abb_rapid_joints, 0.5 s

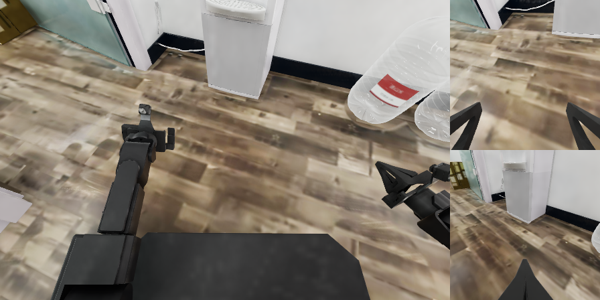R joints 22 33 -15 -90 -27 36 -6, 450 -365 363, 90 40 -18, 41 -91 0, 0. L joints 5 -8 -1 86 -1 1 -34, 605 264 306, 84 9 -54, 1 -99 -15, 99. Torso joints 300. Base. Camera 220 27 827, 51 1 -86, 1 -100 -1
T_ROB_R: MoveAbsJ [21.6,33.1,-15.3,-89.7,-27.4,36.3,-5.7], vmax, fine, tool0;
T_ROB_R: g_MoveTo 0.0;
T_ROB_L: MoveAbsJ [5.4,-7.7,-0.7,85.6,-1.1,0.6,-34.3], vmax, fine, tool0;
T_ROB_L: g_MoveTo 99.4;
Set_torso [300.0];
Set_base [0.0,0.0,0.0];

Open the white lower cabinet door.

Set_base [23.9,5.0,0.3];
